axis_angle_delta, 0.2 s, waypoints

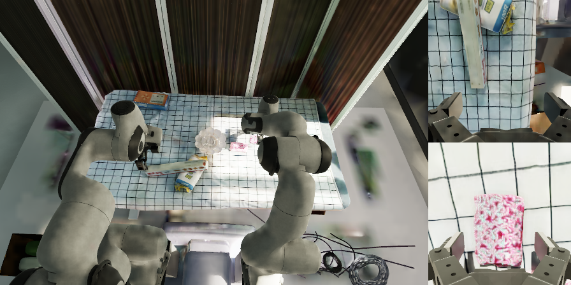R 639 -251 32, 0 -1 -100, -100 8 0, 74. L 327 261 306, 0 0 -100, -100 -3 0, 85. Camera -116 -28 1201, 51 2 -86, 7 -100 2

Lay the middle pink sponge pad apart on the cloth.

right position: -5.0 8.9 1.0; rotation: 0.56 0.75 -0.35 0.4; gripper: 7.4
